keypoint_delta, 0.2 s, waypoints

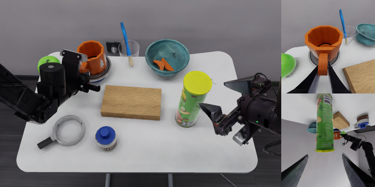R 173 488 299, -55 51 66, -77 0 -64, 87. L -189 630 474, 28 48 83, 95 0 -32, 15. Camera 708, -1 85 53, 100 1 0

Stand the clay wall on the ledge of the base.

R500500500503500503497500497 L499507500488498505516498495
